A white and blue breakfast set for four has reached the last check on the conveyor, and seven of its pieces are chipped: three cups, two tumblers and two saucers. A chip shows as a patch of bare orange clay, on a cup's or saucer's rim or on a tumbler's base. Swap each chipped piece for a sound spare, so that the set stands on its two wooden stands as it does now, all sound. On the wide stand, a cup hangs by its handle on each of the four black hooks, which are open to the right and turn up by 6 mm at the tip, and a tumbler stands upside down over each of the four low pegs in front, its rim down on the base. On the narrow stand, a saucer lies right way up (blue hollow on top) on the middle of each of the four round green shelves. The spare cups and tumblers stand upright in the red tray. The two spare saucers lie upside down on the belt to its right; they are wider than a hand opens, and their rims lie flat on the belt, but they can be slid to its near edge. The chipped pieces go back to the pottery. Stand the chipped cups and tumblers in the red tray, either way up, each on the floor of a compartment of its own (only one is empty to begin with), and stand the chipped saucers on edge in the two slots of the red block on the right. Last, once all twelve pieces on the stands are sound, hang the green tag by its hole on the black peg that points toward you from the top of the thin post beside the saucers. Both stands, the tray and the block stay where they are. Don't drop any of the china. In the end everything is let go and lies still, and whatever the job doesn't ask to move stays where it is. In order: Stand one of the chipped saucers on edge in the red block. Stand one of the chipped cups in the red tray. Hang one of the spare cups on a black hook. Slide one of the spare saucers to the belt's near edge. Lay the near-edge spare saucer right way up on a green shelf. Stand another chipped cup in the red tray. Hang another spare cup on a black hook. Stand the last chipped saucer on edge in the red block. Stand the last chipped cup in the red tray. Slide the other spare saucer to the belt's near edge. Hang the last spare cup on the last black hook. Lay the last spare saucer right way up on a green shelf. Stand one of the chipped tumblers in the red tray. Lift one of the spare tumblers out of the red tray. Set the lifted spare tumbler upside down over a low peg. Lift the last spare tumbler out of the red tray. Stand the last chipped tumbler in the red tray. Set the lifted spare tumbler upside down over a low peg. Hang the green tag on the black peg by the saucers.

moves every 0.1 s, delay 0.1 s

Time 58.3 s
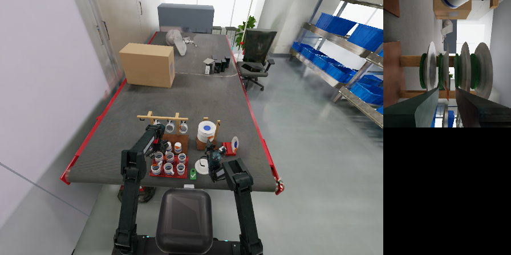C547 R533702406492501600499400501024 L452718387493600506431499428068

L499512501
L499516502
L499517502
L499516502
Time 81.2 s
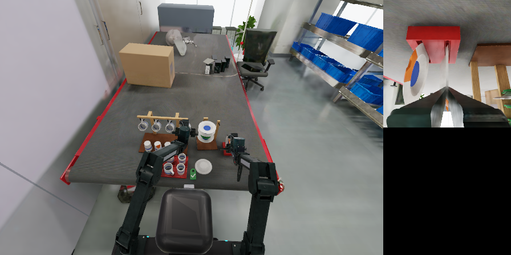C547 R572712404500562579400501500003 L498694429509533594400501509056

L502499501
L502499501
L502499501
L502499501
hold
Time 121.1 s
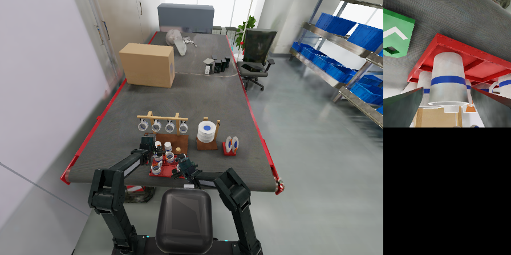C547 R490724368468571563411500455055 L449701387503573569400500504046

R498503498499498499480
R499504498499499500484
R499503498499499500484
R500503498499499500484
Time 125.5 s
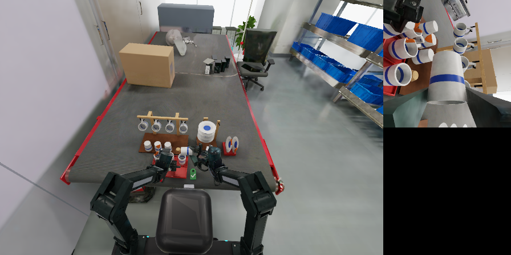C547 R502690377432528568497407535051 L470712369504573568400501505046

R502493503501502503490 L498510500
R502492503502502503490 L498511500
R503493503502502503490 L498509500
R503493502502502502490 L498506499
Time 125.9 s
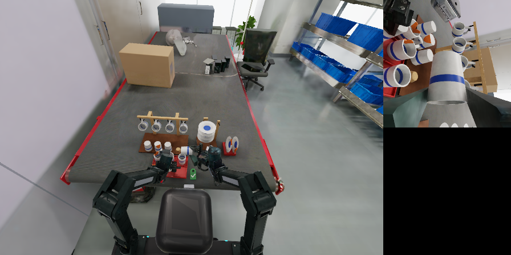C547 R502689377432526568500407536051 L470715369504573568400501505046

R502494502 L498503500
R501494502 L498503500
R501494502 L498503500
R501494502 L499503499
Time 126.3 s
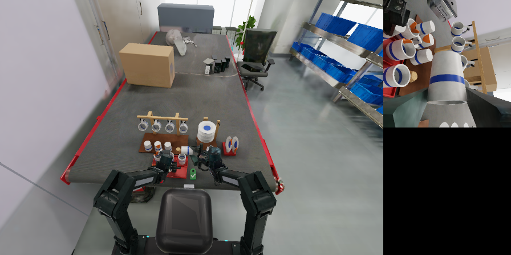C547 R502689377432526568501407536051 L470715369504573568400501505046

R501495501 L499502500
R501497501
hold
hold
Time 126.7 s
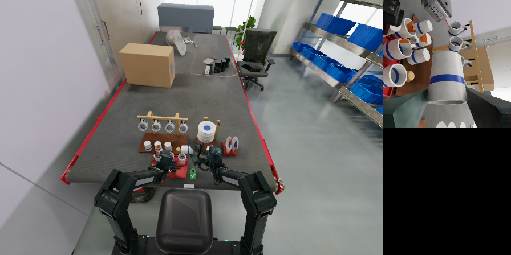C547 R502688378432525569502406535051 L470716369503573568400500504046

hold
L500505500
L499511500
L499515500
L500515500
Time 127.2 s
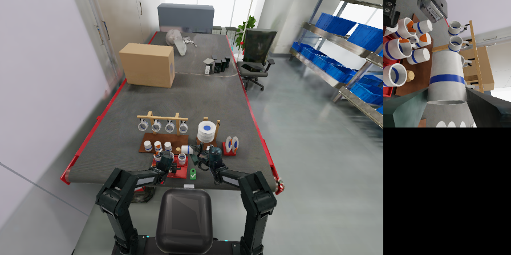C547 R503688378432525569502406535051 L470719369503573568400500504046

L501513501
L501512501
L500507501
L500502500
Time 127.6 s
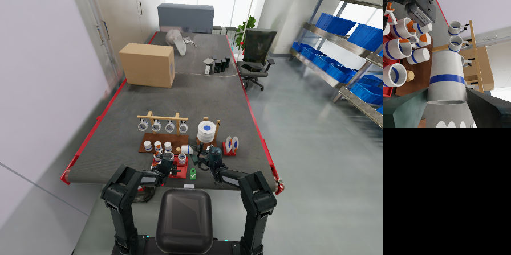C547 R503688378432525569502406535051 L470724369503573568400500504046

L500500500499500499514
L500501499499500499513
L500501499499500500509
hold
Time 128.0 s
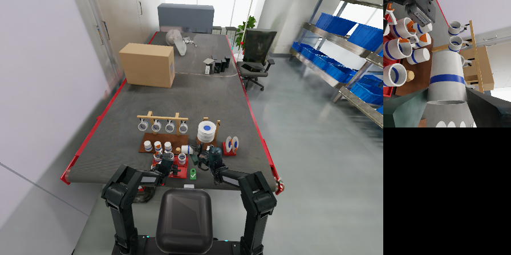C547 R503688378432525569502406535051 L470723369503573568400500503058

hold
hold
L501492496
L501484493
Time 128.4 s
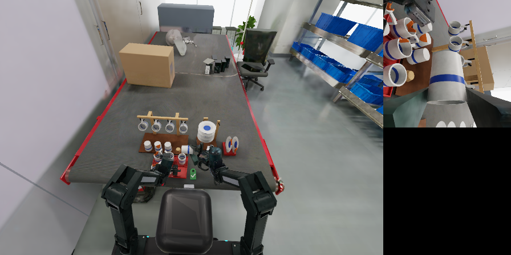C547 R503688378432525569502406535051 L470723369502574567400500504058

L502476493500500497512
L503474492500500495512
L505472495498498489507
L507469499497497485500
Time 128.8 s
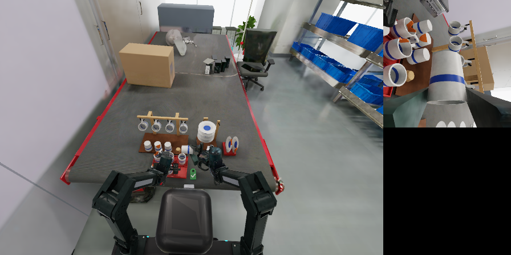C547 R503688378432525569502406535051 L471715367506574568400505503069

L508467501496497481500
L509466501495497480500
L509469500495497479500
L509473499495497479500
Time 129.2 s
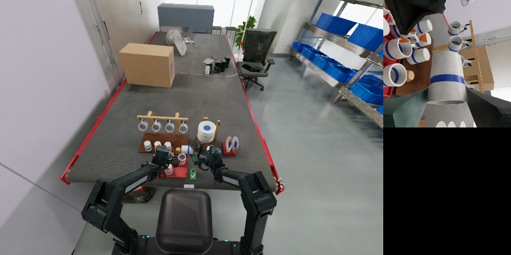C547 R503688378432525569502406535051 L474701368522573564405531498069

L507480499495497479500
L507483499495497478500
L506486500495496478500
L506487500496497478500
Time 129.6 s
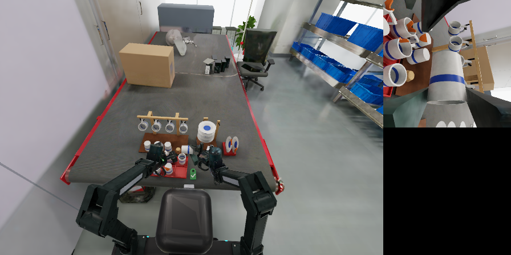C547 R503688378432525569502406535051 L476696367536571561415551491069

L506487501497497479500
L506487502497497478500
L506488502496497478500
L506488501497497478500
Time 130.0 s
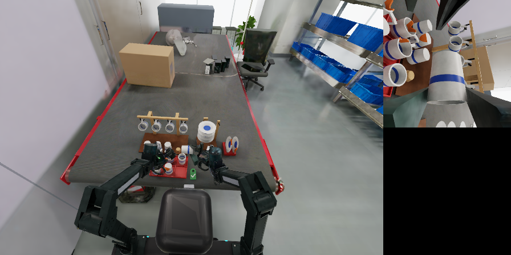C547 R503688378432525569502406535051 L478692368551562559432571483069

L506490501496497479500
L506490501496497479500
L505489502497496478500
L505489502496497478500
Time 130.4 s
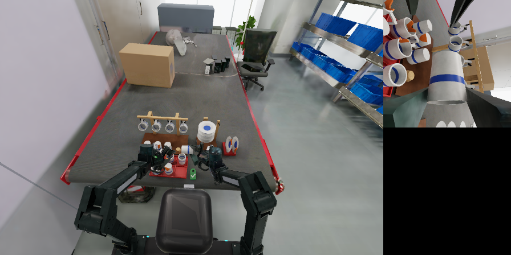C547 R503688378432525569502406535051 L479689368563551559454586476069

L505488502497497478500
L505488502497497478500
L505489502497497480500
L504489502497497482500
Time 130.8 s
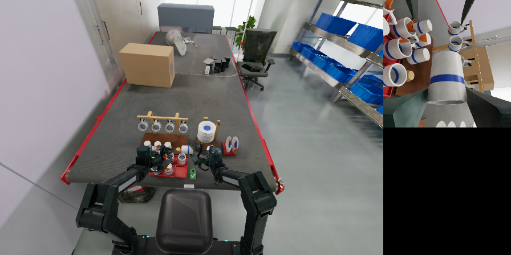C547 R503688378432525569502406535051 L481686369573534560483593468069

L507491503498498486500
L509494505499499490500
L508496505500499493500
L508498504501500496500
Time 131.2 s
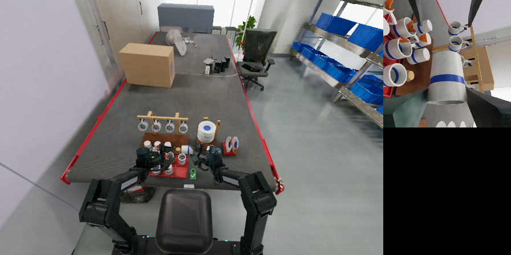C547 R503688378432525569502406535051 L483684370575525561497594465069

L507499504
L507500505
L506499506
L505498504
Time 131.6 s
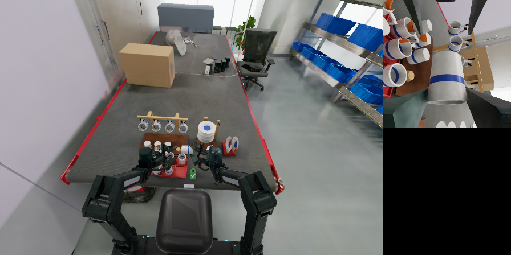C547 R503688378432525569502406535051 L486685371576524561498594465069

L502498503
L501498502
L500499502
hold
hold
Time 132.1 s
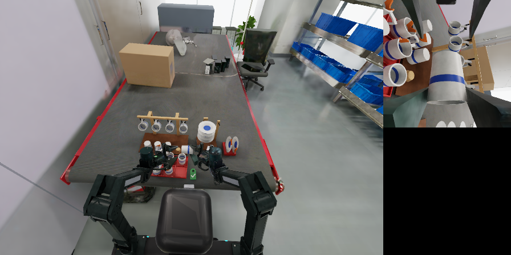C547 R503688378432525569502406535051 L486684372576524561499594465069

hold
hold
hold
hold
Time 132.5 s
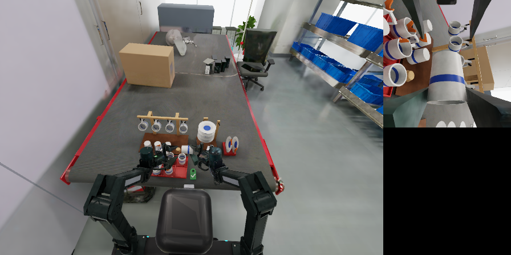C547 R503688378432525569502406535051 L486684372575524561499594466069

L505502504500499501500
L509504509500498501500
L513504510
L512504510
L508502507
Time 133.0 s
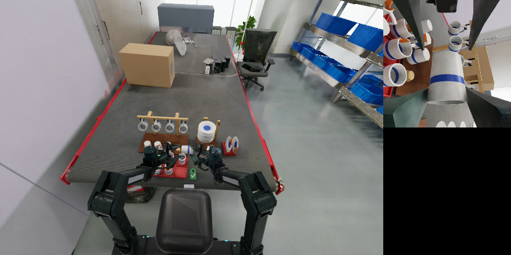C547 R503688378432525569502406535051 L490686375574524562498594466069

L507502506
L507501506
L508502505
L506502504
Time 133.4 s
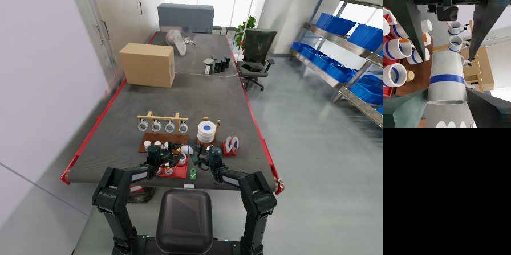C547 R503688378432525569502406535051 L493686377574524562498594466069

L505502503
L505502504
L506502504
L505502504
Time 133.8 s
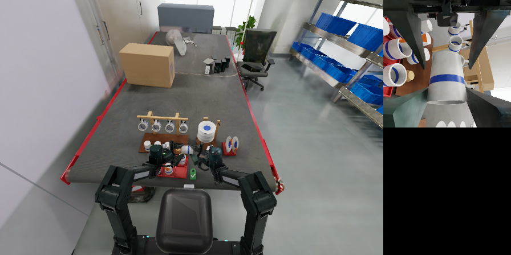C547 R503688378432525569502406535051 L496687378574524562498594466069

L503501502
hold
hold
hold
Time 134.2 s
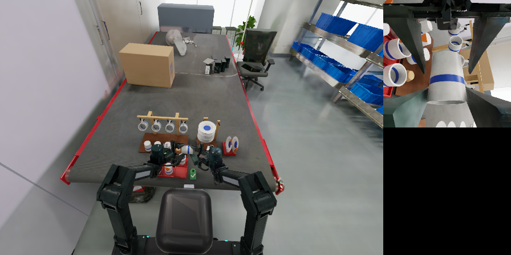C547 R503688378432525569502406535051 L497687379574524562498594466069

L499500500500499499460
L500500500500499500460
L500501500499500500472
L500501500499500500483
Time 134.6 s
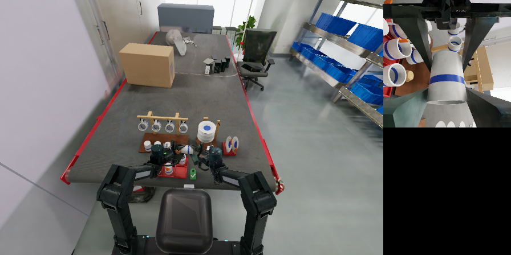C547 R503687378432524569502406534051 L497687379574524563498594466046

L500501499499500500483
L499501500500500500483
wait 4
R499500499500500500520
R499500500500500500520
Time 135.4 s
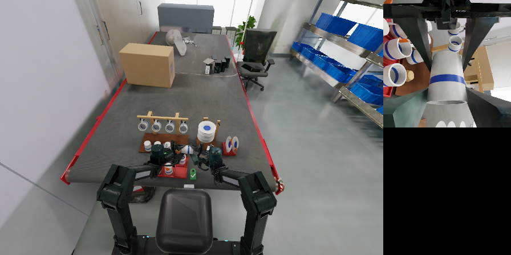C547 R503688378432524569502406535055 L497687379574524563498594466046

R500500500500500500515
hold
hold
hold
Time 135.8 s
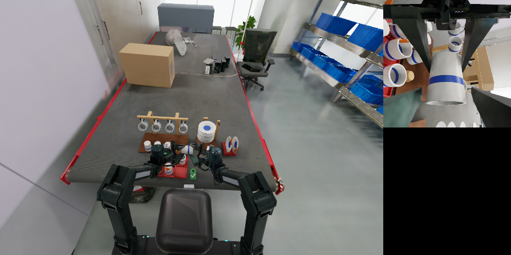C547 R503688378432524569502406535069 L497688379574524563498594465046

hold
R506497493 L491498500
R513494486 L482498500
R518492483501499499496 L479498501501500502490
R519493482501498498500 L483498501502502505490
R515499487502496493500 L491502504503503511490
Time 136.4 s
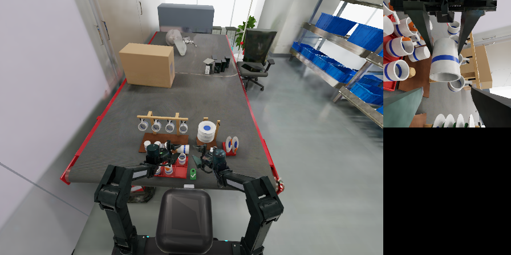C547 R508685373433525570501406534067 L490688380573525564497594465046

R511502493504494489500 L497504506503504515490
R511507495506492484500 L499505508504504519490
R512507495507491481500 L499507509504504521490
R512505496508491480500 L498509510505504522490
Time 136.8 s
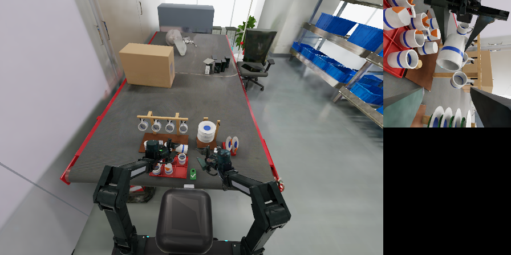C547 R514687370433533566481406528066 L488689384569538562476593471046

R512506496508491480500 L498511510504504523490
R513507496508491480500 L497512510504504523490
R514507496508491480500 L497511509504505523490
R514506496509490480500 L496511510504504523490
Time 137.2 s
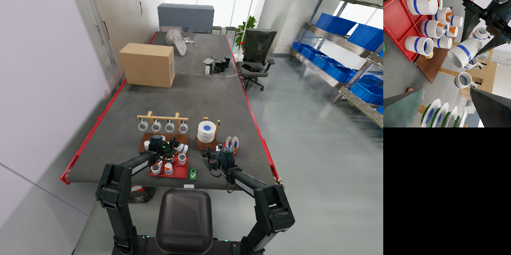C547 R519690369436544563456412517066 L487692388560552561450584479046

R514505496509490480500 L497511510504504523490
R513505497508491479500 L497510510504504522490
R514505497508492479500 L496510510504504522490
R515506497508492479500 L496509510504504522490
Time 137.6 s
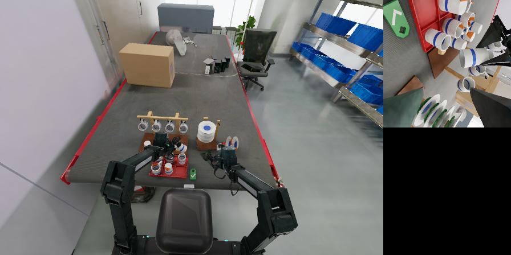C547 R524693367441554560434425503066 L486696392547563562428568486046

R516506498508491480500 L496509510504504523490
R515505498509491480500 L496509511504504523490
R515505498509491480500 L496509511504504523490
R515505498508492480500 L496509511504504522490
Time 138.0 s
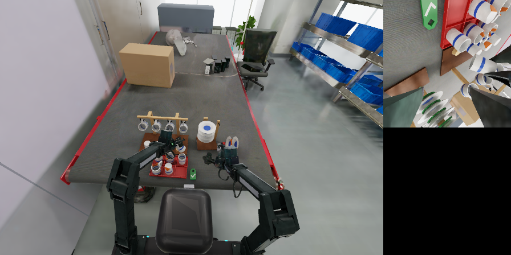C547 R530695366450562560418444488066 L485699397532570564412546494046

R516506497508492479500 L495508511504503522490
R516506497508492479500 L495508511504503522490
R516506497508491480500 L495508511504503523490
R515507497507492480500 L496507510503503521490
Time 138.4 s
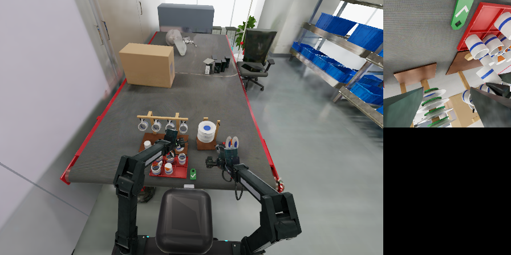C547 R536698365460568561408469475066 L484702401516572567402521501046

R515506497507492480500 L496506509503503519490
R513505498507493482500 L496509512502502514490
R511504498506493485500 L496513517502501511490
R506502499504495490500 L497515516501500506490
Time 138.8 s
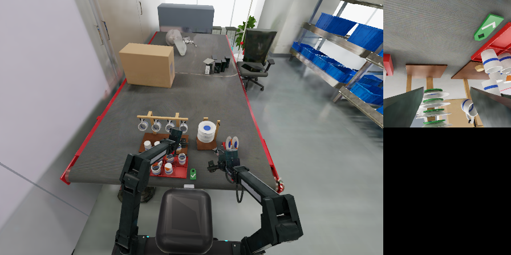C547 R541701364471572563407493465066 L483705405505572569400502505046

R503499500503497495500 L498513513
R502499500502499497500 L499510511
L499508510
R500498501502499499500 L499506507
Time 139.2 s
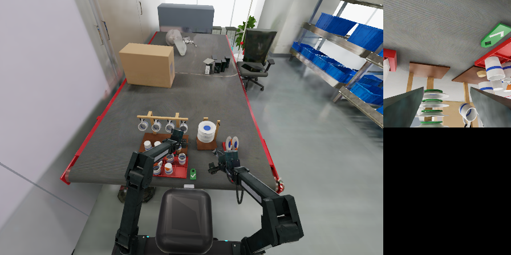C547 R543701364473572564407499462066 L483710409504572569400500505046

R499498500 L500506504
R499498500 L500506503
L500507502
L500508501
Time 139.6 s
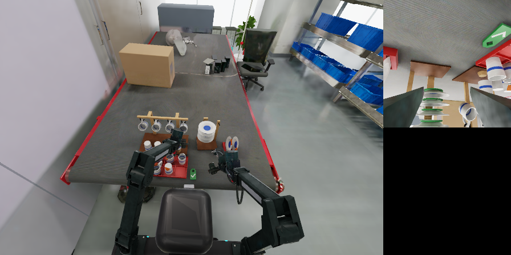C547 R543701364473571565408500462066 L483712410503572570400500505046

L500508500
L500506500
L500503500
hold
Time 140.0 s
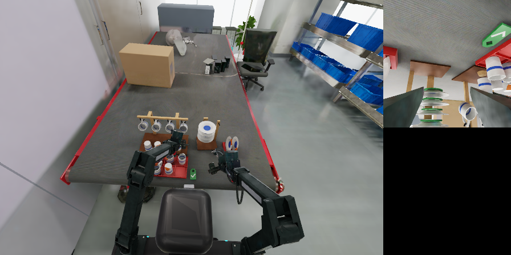C547 R542701364473571565408500461066 L483714410503572570400500505046

hold
L500507501
L500512501
L500516501
L500516501
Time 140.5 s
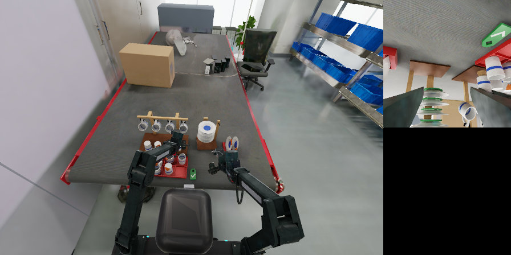C547 R542701364473571565408500461066 L483717411503572569400500505046

L500515501
L500514501
L500508501
L500503500
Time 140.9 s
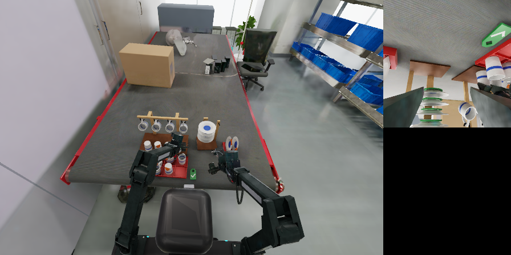C547 R542701364473571565408500461066 L482722411503572569400500504046

L501501500500500499514
L501501500500500499514
L500500500500500499511
hold
